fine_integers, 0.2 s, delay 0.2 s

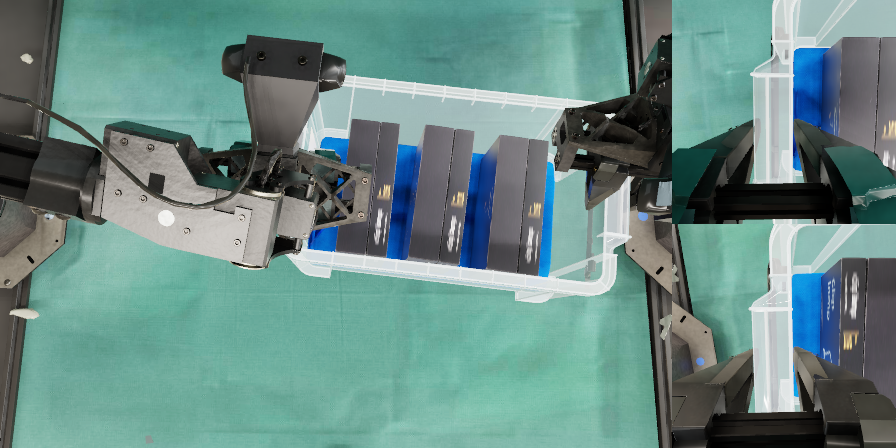R -24 -257 231, -42 4 -91, 12 99 -1, 24. L 4 49 230, 43 -3 -90, -9 -100 -1, 24. Camera -157 -7 795, 19 2 -98, 2 -100 -2
-2421,-25713,23129,-1587,-27041,-255,2407,437,4890,22994,30544,-1449,6938,2395

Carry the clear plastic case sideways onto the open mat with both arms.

-8769,-25931,22506,-1403,-26992,-163,0,-6247,4690,22655,30595,-1334,6876,0
